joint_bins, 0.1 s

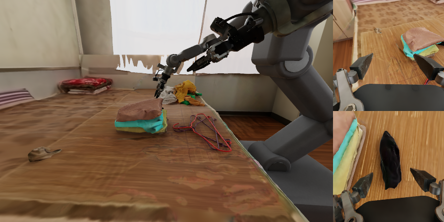R joints -8 49 -45 66 80 -41 13, 639 -250 122, 42 12 -90, 28 -96 0, 87. L joints 100 -41 -54 -127 -46 32 5, 431 333 346, 81 -22 -55, -28 -96 -3, 88. Camera 473 792 364, 7 -95 -32, -100 -8 1

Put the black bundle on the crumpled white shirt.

127 133 126 119 124 132 123 255 128 128 128 128 128 128 128 255
